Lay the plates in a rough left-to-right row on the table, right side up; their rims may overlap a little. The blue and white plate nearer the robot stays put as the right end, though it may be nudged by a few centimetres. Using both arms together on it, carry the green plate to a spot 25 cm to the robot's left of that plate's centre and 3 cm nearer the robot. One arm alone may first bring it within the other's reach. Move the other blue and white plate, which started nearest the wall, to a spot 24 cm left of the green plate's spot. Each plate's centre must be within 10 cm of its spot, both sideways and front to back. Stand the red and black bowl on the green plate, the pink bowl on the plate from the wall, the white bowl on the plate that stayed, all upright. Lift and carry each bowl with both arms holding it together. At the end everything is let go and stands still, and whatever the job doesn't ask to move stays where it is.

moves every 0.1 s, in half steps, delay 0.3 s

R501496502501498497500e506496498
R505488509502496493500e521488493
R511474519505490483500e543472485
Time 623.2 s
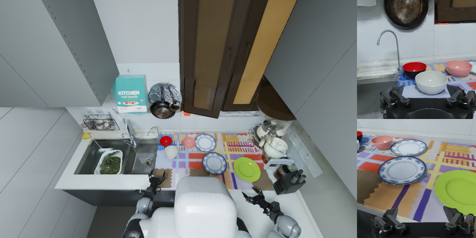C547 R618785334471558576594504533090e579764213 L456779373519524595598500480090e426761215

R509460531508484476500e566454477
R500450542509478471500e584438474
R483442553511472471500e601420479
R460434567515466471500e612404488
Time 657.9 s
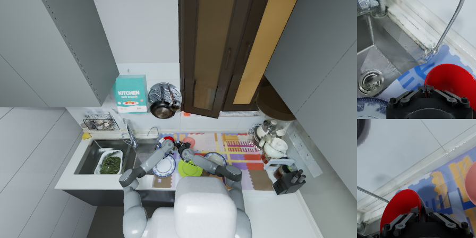C547 R484796446459551576576564498012e584734335 L458797439474579555570476567004e414739332

R590500394500518500490 L584500413500520500497
R589502392500516500490 L583502411498520501497e499502498
R589502392500516500490 L583502411501520502497e505500502
R589502392500516500490 L581502412501520502497
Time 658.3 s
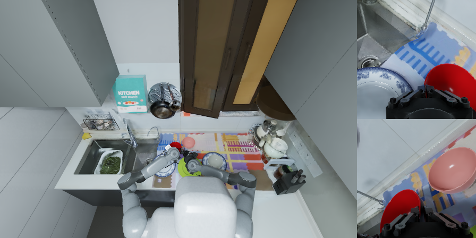C547 R501794426469551580576564489011e603734324 L475796422482579558577475558004e412742329

R588506390500518500490 L584506413500520500497
R588510390500518500490 L584510413498518501497
R573522402498516501490e542518421 L571520424499518503497e515470531
R560528417498516501490e530530424 L557522439501518504497
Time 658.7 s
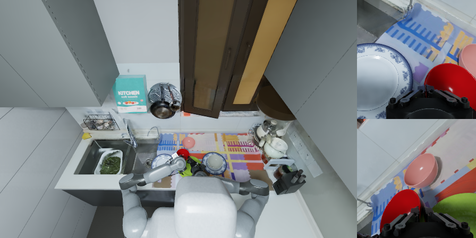C547 R521794403481550584573565479011e618734311 L494796402491579561585475545004e414743329

R535538449499512503490 L530536466501510502497
R513544476 L510542486
R502526495500500500520 L498526501500500500527e499486509
R499512496498500501520e496530470 L494512502498500501527e497474516
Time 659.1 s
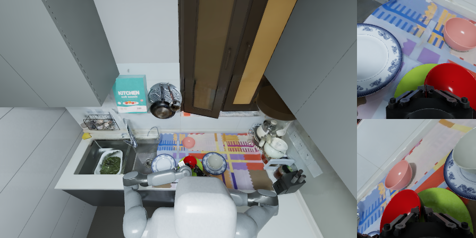C547 R532798389489550586571565472011e624736300 L505800390496579561590475537004e417741332

R497502499500500500517e496528472 L498498507501502502521
R501504497501502502505 L504498501500502500506
L506500498
L506498498
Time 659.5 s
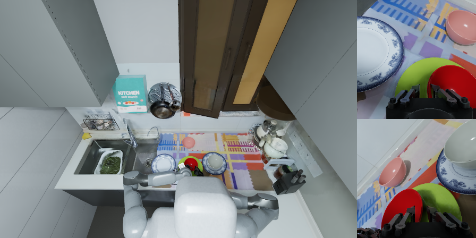C547 R533803387489550586571564471027e624739296 L505805390496579561590476537026e416740333

L506498498
L504498499
hold
hold
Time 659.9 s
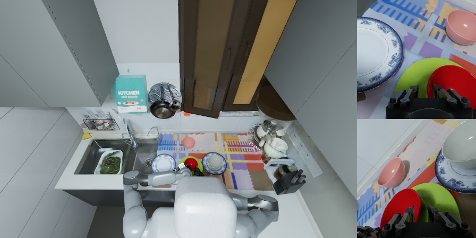C547 R533803387489550586570565471029e624741294 L505805390496580561590476537029e417740333

hold
R502472487 L501476491
R503446471 L501454485
R503436514497490492500 L502444523504504501500
R506444564497482484500e511478507 L499448562507506502500e495450527
